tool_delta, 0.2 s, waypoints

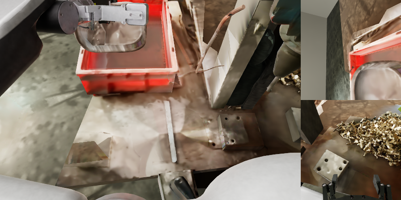R 645 480 260, -29 59 75, 94 1 35, 69. L -99 411 569, 33 48 81, 1 86 -51, 6. Camera 705, 1 85 53, 100 -1 0

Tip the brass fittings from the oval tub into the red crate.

L517516471484503494494
